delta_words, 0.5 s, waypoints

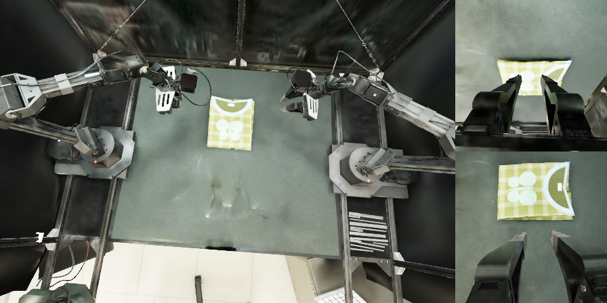R 188 760 384, -70 71 7, 7 -3 100, 25. L -157 798 410, 36 93 -2, 6 0 100, 25. Camera 968, 1 96 28, 100 -1 0

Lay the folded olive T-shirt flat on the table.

R left 1 down 12 near 2 tipnear 2 tipright 1 open 1 L left 1 down 11 tipleft 1 open 1
